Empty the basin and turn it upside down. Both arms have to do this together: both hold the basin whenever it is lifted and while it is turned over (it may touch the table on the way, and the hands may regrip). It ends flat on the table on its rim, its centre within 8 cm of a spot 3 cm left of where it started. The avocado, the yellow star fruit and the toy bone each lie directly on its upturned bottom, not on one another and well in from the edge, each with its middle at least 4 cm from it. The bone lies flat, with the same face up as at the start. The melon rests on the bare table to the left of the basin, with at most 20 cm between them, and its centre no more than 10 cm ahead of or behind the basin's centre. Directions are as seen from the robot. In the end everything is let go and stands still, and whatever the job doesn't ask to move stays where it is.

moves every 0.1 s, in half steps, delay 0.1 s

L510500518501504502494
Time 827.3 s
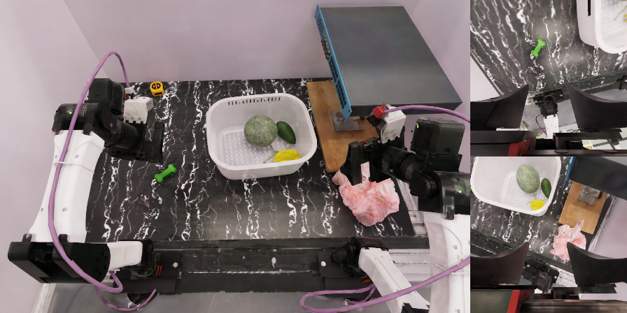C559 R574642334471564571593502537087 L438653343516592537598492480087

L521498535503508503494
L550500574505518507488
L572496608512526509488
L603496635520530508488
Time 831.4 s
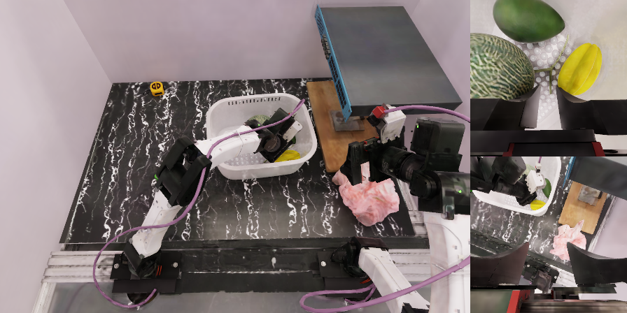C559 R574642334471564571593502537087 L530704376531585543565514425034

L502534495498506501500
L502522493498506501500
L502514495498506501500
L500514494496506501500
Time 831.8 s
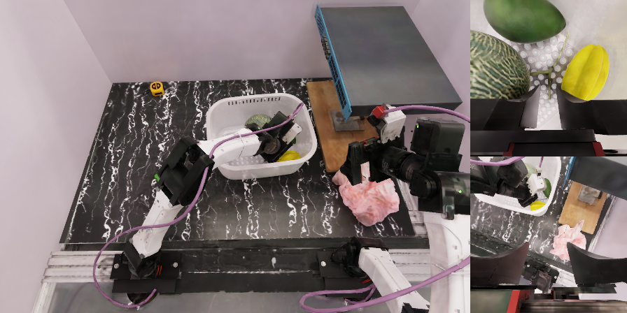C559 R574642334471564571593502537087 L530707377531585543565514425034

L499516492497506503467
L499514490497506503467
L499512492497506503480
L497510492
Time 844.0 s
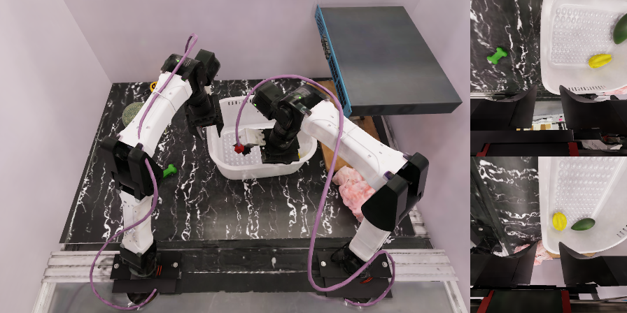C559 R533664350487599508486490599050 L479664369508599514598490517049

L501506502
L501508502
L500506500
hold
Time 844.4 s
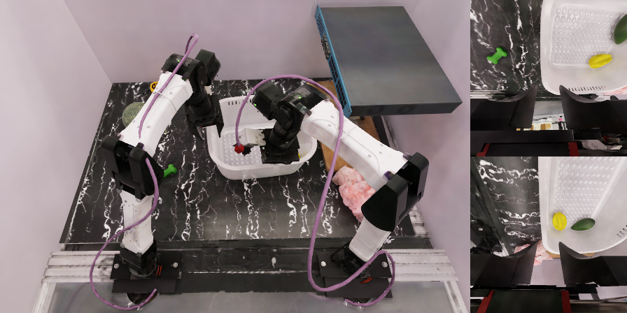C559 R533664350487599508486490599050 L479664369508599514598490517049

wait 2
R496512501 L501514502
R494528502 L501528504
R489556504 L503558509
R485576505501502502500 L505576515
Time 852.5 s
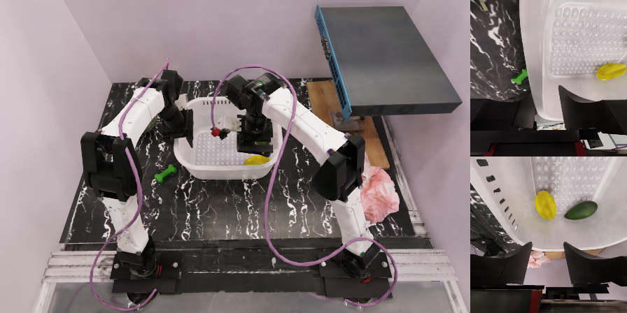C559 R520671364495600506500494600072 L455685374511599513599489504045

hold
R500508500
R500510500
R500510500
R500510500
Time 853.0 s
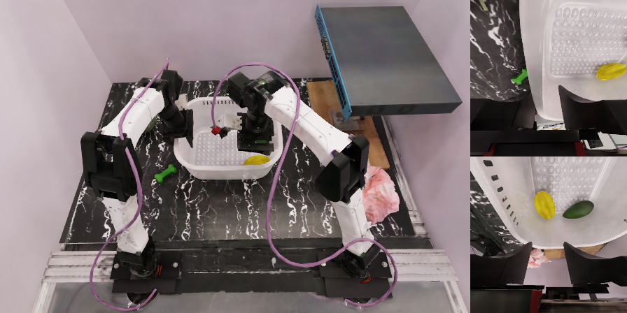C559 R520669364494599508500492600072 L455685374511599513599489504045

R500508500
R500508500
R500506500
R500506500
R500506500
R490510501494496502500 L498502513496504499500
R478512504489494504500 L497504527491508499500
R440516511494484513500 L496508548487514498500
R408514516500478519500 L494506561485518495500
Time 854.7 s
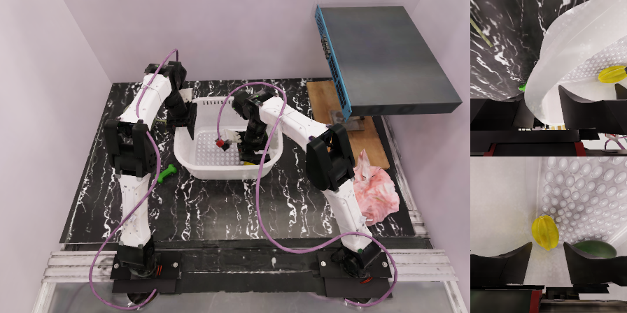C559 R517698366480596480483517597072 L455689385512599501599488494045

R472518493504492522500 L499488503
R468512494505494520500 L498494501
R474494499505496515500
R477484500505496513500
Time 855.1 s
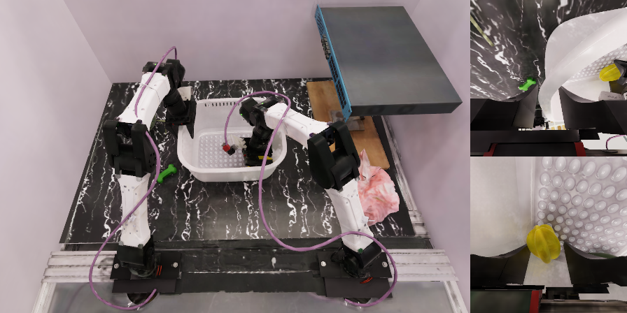C559 R518706365475594477481518596072 L455687385514599501599487494045

R480478498504496511500
R482478496503496509500
R485478493501496510494
R487478492501496508494
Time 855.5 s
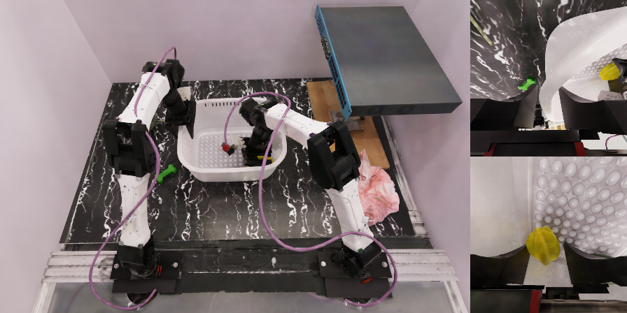C559 R517706366474594479480516597072 L454687385514599501599486494045

R487478494501496508488
R490480497502498506488
R495486498501500504488
R498492501501500502488
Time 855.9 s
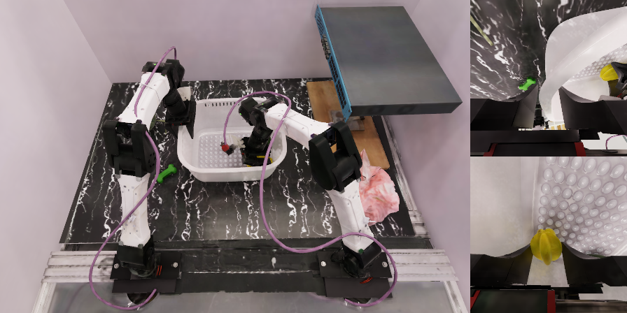C559 R515704365471593479478515596060 L454687385514599501599486494045

R502500499500500500488
R502504499499500498488
R502504499499500498488
R503504501499500498494
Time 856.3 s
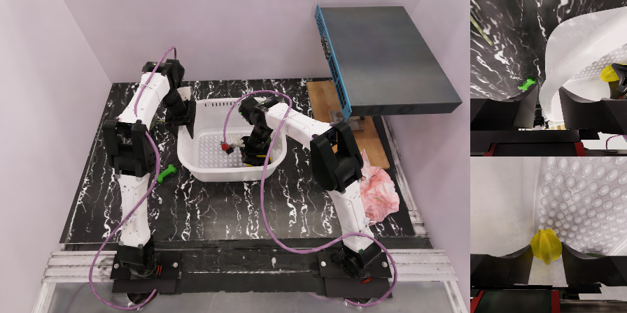C559 R515703365470593479478514596057 L454687385514599501599486494045

R502504499499500498494
R502504499499500498494
R502504499499500498504
R505488502
R508474504
R513444506
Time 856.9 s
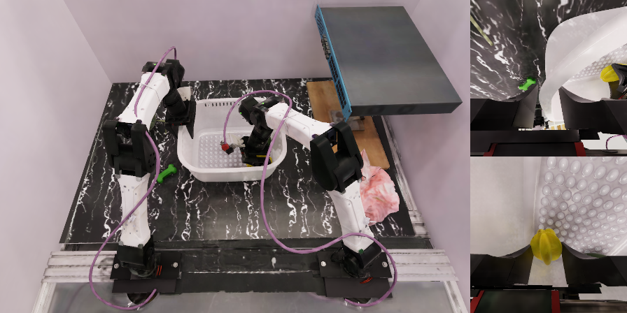C559 R515703364470593479478515596057 L454687385514599501599486494045

R515418514
R518404515
R523400511
R527422505
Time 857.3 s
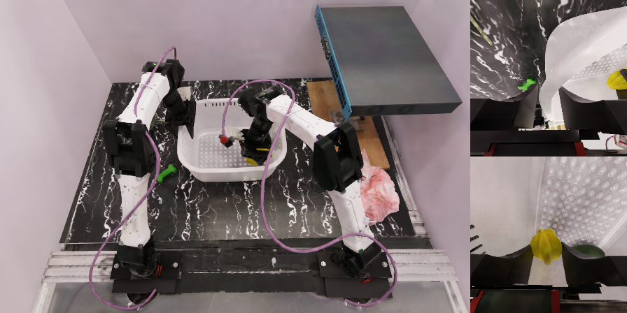C559 R514692366470593480476513596057 L454687385514599501599486494045

R530444500494504496500
R526474495492504494500
R520492497494502494500
R515502501494502496500
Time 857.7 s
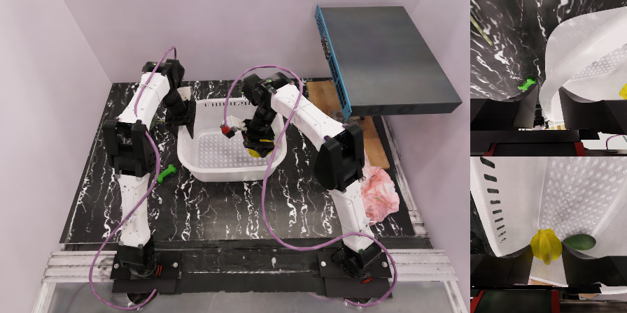C559 R516682367470593480476513596057 L454687385514599501599486494045

R512506504
R509506507
R508506510
R508508510
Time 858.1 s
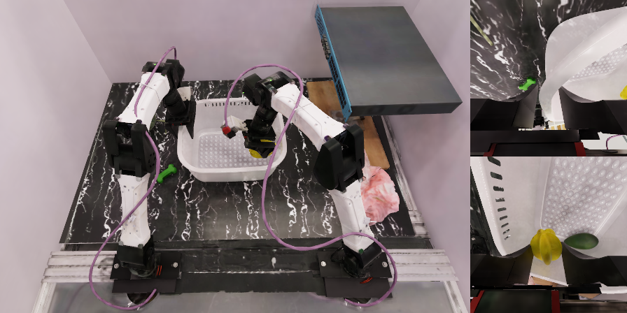C559 R517682366470593479476514596057 L454687385514599501599486494045

R506512506
R504512501
R500508500
hold
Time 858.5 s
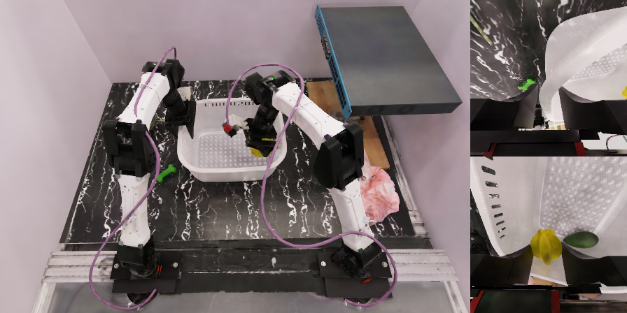C559 R518683367471593479477515596057 L454687385514599501599486494045

hold
hold
hold
hold
hold
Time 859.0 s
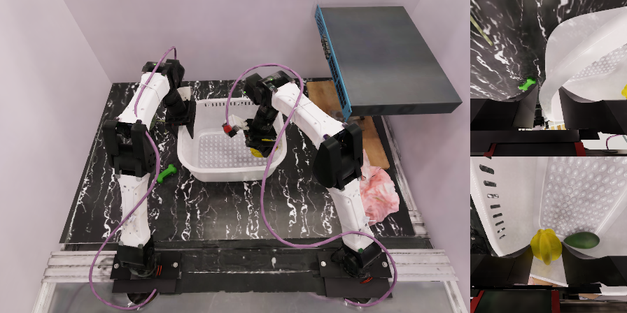C559 R518683367471593478478516596057 L454687385514599501599486494045

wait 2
R494488508505500502500
R488476519508500506500
R476446540519500512500
R469426556527500516500
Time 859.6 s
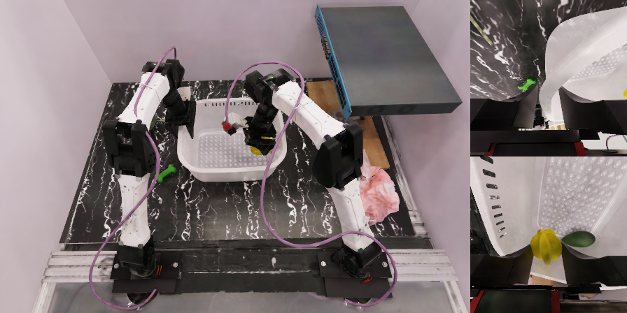C559 R517680369469593481477512597057 L454687385514599501599486494045

R453400553540500522500
R440384545550500527500
R437402495546502522500
R431406461543504521500
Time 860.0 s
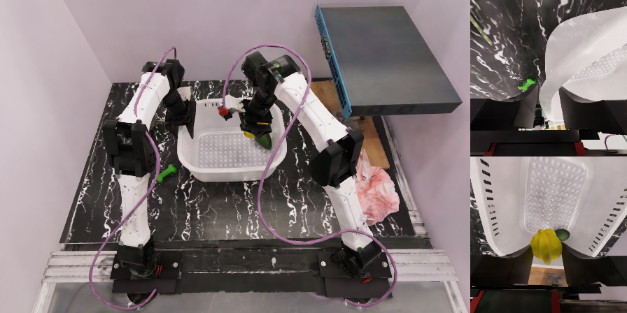C559 R511668377459591497476493597057 L454687385514599501599486494045

R441418404532506518500
R451426380521508518500
R481456362498512507500
R504478356480514497500
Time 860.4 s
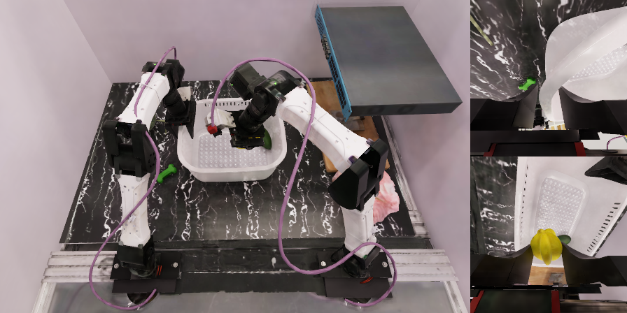C559 R504660359456590503474484595057 L454687385514599501599486494045

R531508355464520483500
R559532343454524472500
R571566371463528475500
R571590402478530485500
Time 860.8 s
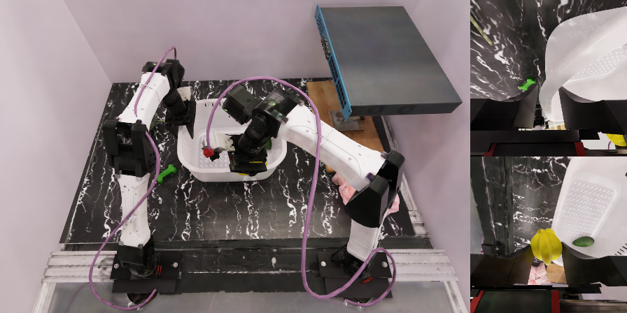C559 R507663337465593491478501598057 L454687385514599501599486494045

R562614442495530498500
R543624476512530511500
R523624500523526517500
R514620516528524520500
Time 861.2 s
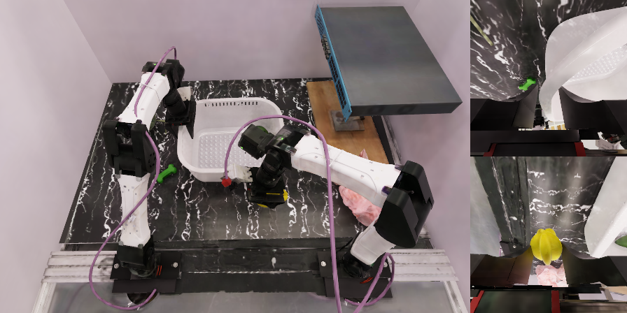C559 R522682322475595484490514599057 L454687385514599501599486494045

R497598527527518522500
R485584531524514521500
R475558532522510520500
R475542532519508517500
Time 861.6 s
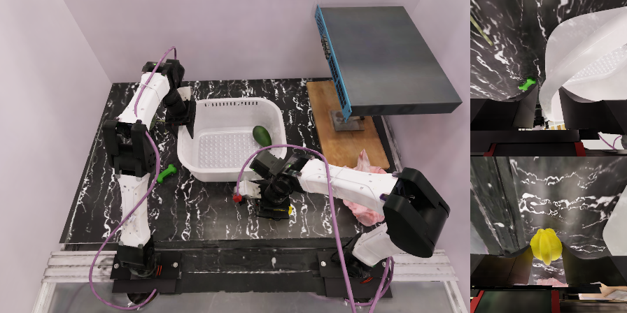C559 R526700320471595491495508600057 L454687385514599501599486494045

R480524526515508512500
R487514522512506509500
R493512515508506506516
R497512510505506502516
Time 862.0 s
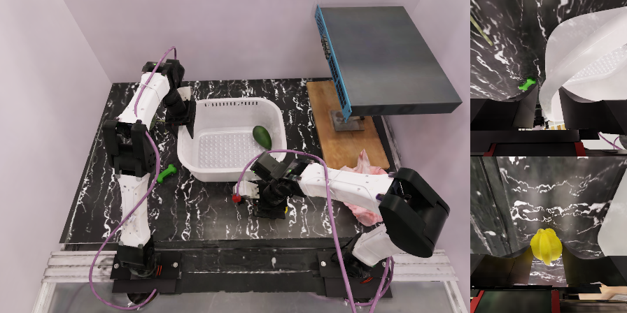C559 R524702323466594496496503600058 L454687385514599501599486494045

R501512508504506501513
R503512508504506501500
R502510506
R501506504
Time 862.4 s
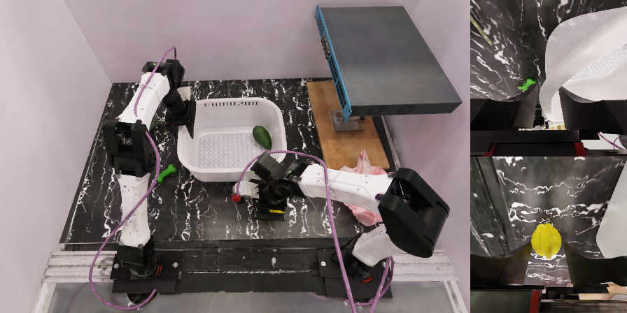C559 R524703323465594497497502600072 L454687385514599501599486494045

R499500504
hold
hold
R504482501
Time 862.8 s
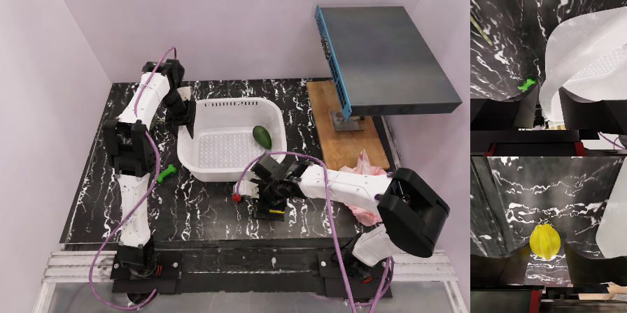C559 R524704324465594499498500600072 L454687385514599501599486494045

R508464499
R514428480500488494500
R516392462502476489500
R516380420508444476500
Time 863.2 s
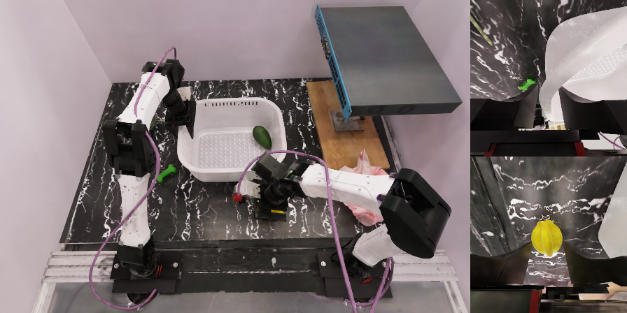C559 R525701323467595498498502600072 L454687385514599501599486494045

R524392377510414462500
R547418356515396446500
R569430365518392438500
R571410407533398437500
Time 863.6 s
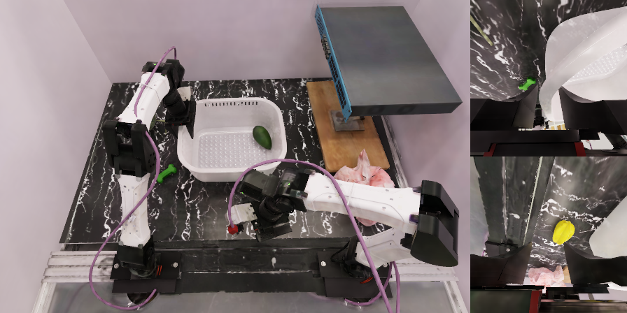C559 R523686306481598494459498591072 L454687385514599501599486494045

R560386441544402440500
R518372515551450459500
R485374577552496473500
R472396643548548491500
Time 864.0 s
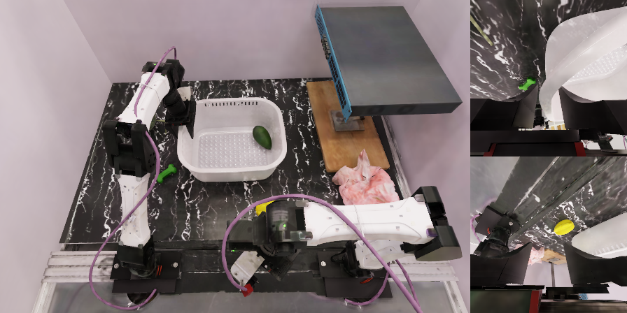C559 R524671294500600509424494565072 L454687385514599501599486494045

R469416675544576505500
R488442687538590516500
R495456689536596523500
R507472686533596528500
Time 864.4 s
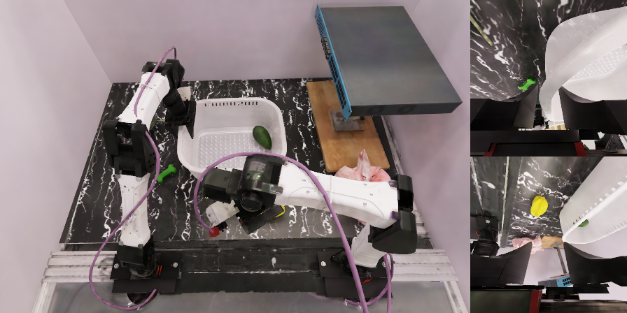C559 R517660321502596528454477586072 L454687385514599501599486494045

R507480686535594534500
R513496686537592540500
R516504688541590543500
R514524682546584545500
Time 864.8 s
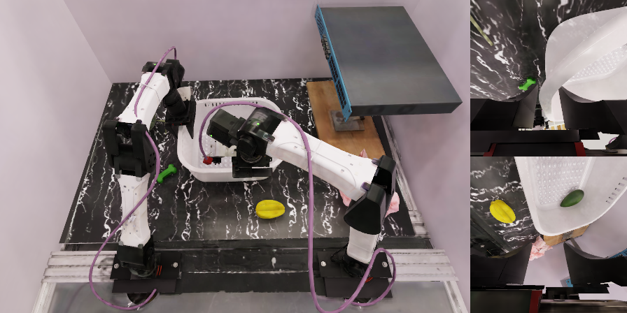C559 R520660350506592539504460592072 L454687385514599501599486494045

R506540678549578548500
R494560651549564548500
R487580625548554545500
R482584598541538537500
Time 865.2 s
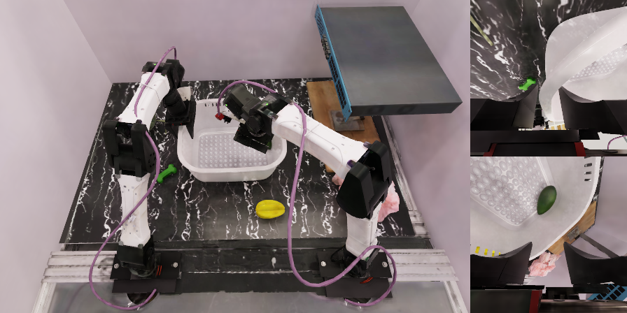C559 R524670374506584553546450573072 L454687385514599501599486494045

R475574585536526530500
R477550572530516523500
R483532561523510517500
R488510545517508511500
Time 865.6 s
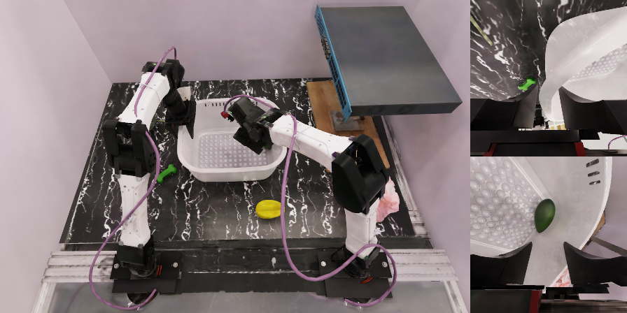C559 R523685383504579561560449562072 L454687385514599501599486494045

R492496531513506506500
R495492521510504503500
R497488516509504501500
R498488513507504502500
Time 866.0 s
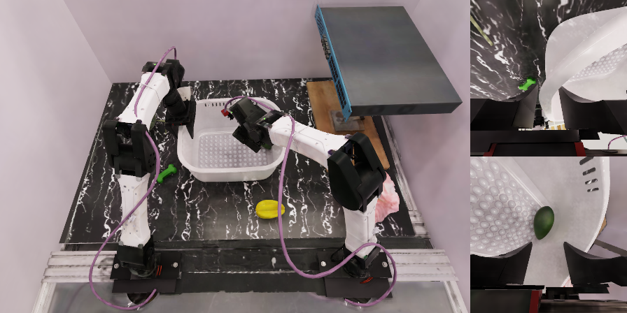C559 R522686386503577564563449559072 L454687385514599501599486494045

R500488513506504500500
R500490511506502500500
R499490509
R498490507
